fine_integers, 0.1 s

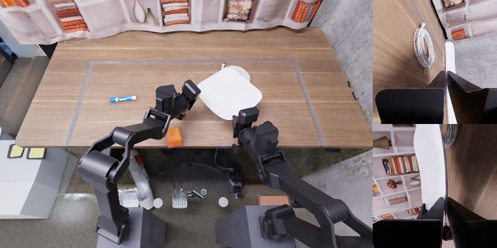R 349 -149 131, 91 28 -31, -32 -1 -95, 2. L 461 -19 132, 69 -68 -24, 1 -32 95, 2. Camera -23 29 775, 48 -1 -88, -1 -100 0
34881,-14871,13120,-15367,12277,-7994,186,46050,-1882,13187,17989,5275,7167,165

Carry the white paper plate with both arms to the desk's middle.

35597,-13809,12830,-15526,11988,-7772,0,46398,-423,12872,17932,5543,7337,0
